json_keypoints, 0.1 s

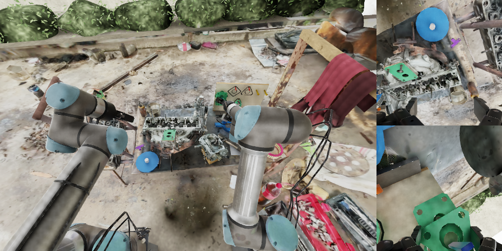R 774 -263 169, 91 10 -40, 12 86 50, 73. L 480 285 376, 48 -23 -85, 42 91 0, 82. Camera -43 26 924, 63 -4 -77, -8 -100 -2
{"right": {"points": [664.3, -275.3, 216.7, 768.0, -302.5, 145.8, 779.1, -222.9, 191.9]}, "left": {"points": [422.2, 311.7, 478.3, 501.2, 331.1, 376.2, 458.0, 238.2, 376.6]}}

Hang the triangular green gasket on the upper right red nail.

{"right": {"points": [658.0, -273.8, 221.3, 764.2, -283.5, 160.4, 770.5, -238.8, 186.5]}, "left": {"points": [422.2, 311.6, 478.4, 501.0, 330.7, 376.3, 458.1, 238.4, 376.7]}}
